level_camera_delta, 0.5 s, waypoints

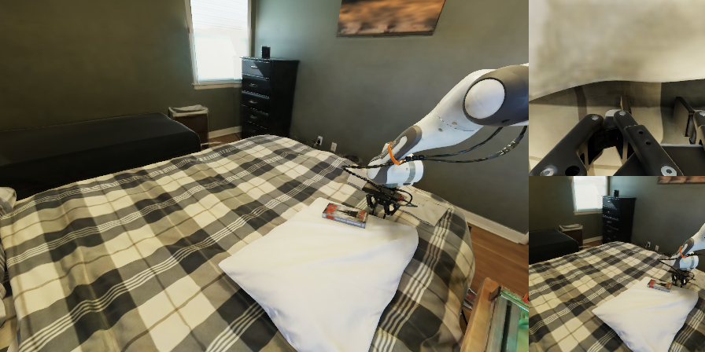R 556 617 715, 9 99 -10, -65 13 75, 44. Camera 710, 3 52 86, 100 -5 0

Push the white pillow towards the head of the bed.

R458498454498501499499
